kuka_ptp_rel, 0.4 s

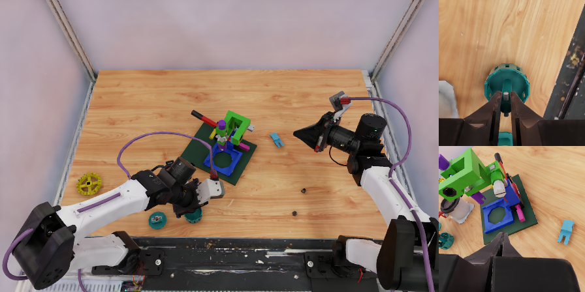R joints -4 68 38 13 -55 10, 322 -184 215, 60 78 -17, 68 -61 -40, 0. L joints -43 68 35 -32 16 30, 150 120 60, 11 -49 -86, -97 -22 0, 11. Camera -172 22 954, 52 2 -86, 1 -100 -2

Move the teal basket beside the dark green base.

L: PTP_REL {A1 -0.75, A2 -0.90, A3 8.49, A4 -10.01, A5 0.19, A6 0.32}
L: GRIP(0.0)
